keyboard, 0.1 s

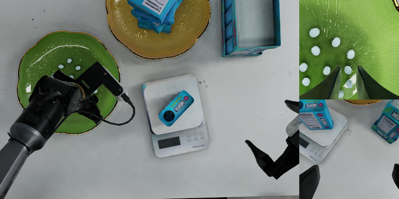R 218 623 -47, -41 82 40, 70 0 72, 100. L -171 782 8, 1 100 -1, 67 -1 -74, 20. Camera 805, -2 100 0, 100 2 0

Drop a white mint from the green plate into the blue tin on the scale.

L> f3
